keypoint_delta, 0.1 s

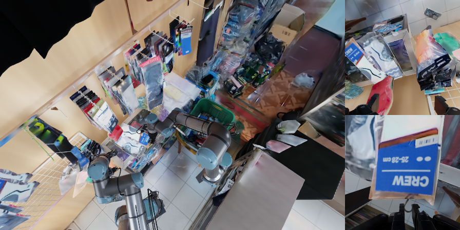R -154 1394 436, -5 97 -23, 34 23 91, 16. L -401 1075 250, -24 88 42, -86 1 -51, 88. Camera 1501, 0 90 44, 100 0 0

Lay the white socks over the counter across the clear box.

R488527508502504515496497484
